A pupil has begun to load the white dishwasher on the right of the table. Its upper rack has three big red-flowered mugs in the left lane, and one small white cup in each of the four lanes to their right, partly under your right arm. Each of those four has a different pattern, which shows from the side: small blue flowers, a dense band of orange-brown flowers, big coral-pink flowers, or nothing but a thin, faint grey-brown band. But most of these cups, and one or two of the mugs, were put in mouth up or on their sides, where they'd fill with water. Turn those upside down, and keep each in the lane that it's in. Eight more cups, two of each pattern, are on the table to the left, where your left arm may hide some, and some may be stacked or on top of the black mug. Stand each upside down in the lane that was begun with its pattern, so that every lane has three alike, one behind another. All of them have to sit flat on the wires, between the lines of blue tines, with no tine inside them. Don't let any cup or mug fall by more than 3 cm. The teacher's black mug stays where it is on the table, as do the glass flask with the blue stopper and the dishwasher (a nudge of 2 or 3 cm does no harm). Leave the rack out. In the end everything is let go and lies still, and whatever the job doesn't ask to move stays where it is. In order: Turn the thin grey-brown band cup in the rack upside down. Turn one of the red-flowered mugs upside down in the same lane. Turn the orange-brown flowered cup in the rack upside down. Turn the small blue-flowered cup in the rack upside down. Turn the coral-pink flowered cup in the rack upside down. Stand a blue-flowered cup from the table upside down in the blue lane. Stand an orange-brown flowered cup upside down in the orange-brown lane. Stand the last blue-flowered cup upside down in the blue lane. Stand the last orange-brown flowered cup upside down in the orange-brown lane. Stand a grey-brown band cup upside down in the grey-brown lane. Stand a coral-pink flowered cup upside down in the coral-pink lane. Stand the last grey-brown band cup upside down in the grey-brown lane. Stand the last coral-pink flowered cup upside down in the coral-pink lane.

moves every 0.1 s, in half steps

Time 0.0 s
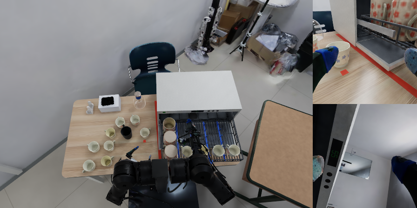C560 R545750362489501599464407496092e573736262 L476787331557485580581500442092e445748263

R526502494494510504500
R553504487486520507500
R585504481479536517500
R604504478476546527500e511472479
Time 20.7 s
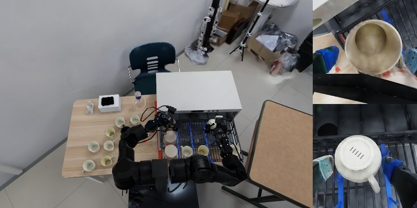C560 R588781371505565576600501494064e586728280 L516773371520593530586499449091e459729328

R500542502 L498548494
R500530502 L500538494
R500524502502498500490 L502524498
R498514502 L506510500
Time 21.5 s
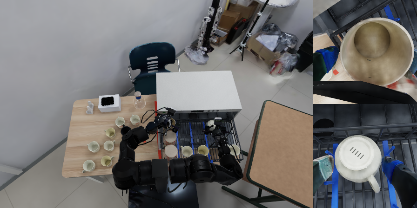C560 R588787372504564577600500494064e584731282 L516779371519594530586499449091e460731326

R496504498
R496504498
R496504498
R498504498
R498504498
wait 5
R500502498500500500517 L500500500502500498460
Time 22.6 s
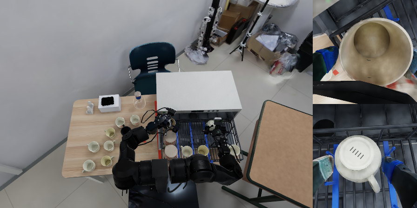C560 R588787372504563577600501494065e584732282 L516779371519594530586499449086e460732326

R498502498500500500517 L500500500502500498460
R500500500500500500514 L498502500500500500460
R504496502 L498502502500500500460
R506496502 L500500500500500500460
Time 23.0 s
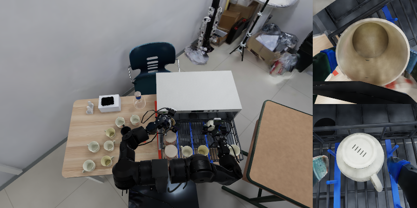C560 R588788372504564577600501494079e583732282 L516779371519593530585499448081e460732326

R504496500
hold
R502498502 L502480504
L502462506504500498490
L503436508
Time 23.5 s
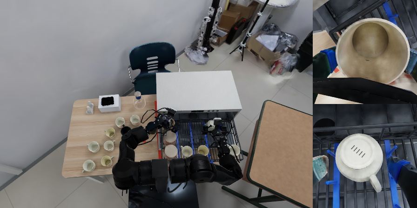C560 R588788372504564577600501494079e584731282 L515777370518594528585499448081e460730327

L507414512508502497490
R499490488500498498500 L507404514508502497490
R498480476 L505400512506500496490
R496468462 L498404504508506493490
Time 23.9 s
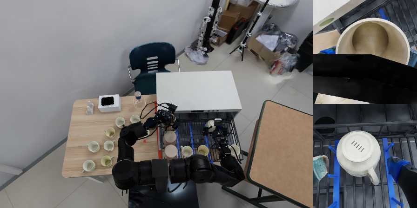C560 R588785368504564577600499495079e585729279 L516761370520593530585499447081e457724330

R493464453 L490406497515512485490e453456513
R470458462508486497500 L471422478525528482490e412474492
R447452477518474493500 L450434467539540482490
R416438493533462490500 L442452460545546487490
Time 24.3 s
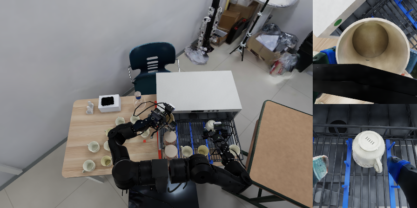C560 R582775363498555583600495506079e588722272 L511747364539583540570502428081e443721327

R394426503545456489500 L445464458545548491490
R385414505551454487500 L450470459544550495490e398490431
R390412503555456487500 L452470463546550497490e405480424
R394412499557456488500e489518491 L454472467550550499490
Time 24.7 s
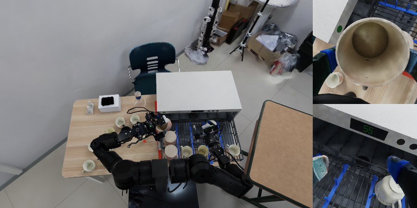C560 R560758364473523593592476532079e587721269 L504741354559568544536526410081e424719314

R398414496557456486500e490522499 L456472469552548501490
R404408494559456486500 L462466472554546499490
R406408490557454488500 L466464472554546499490
R411412482557452488500 L468468472556546502490
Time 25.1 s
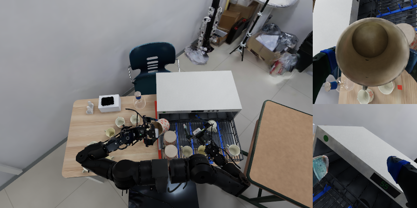C560 R541740362445491583575451545079e586724272 L499735346576551540502560420081e413714299

R413414478557450486500 L468472470556546506490
R422424473555450485500 L470476468556544506490
R428428469555448485500 L472476470554544503490
R434434466551446483500 L471472476554542501490
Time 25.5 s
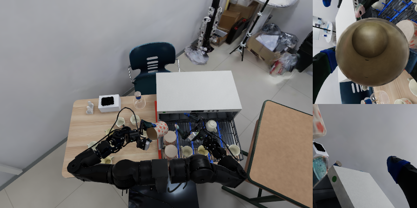C560 R524725355417472548551426545079e586727281 L494731338587540528477585452081e409708288

R440438466551446483500 L473468482556540500490
R446444463549446483500 L477462485560540496490
R452448461545444483500 L481460485563540494490
R460456459539440478500 L485456483563542490490
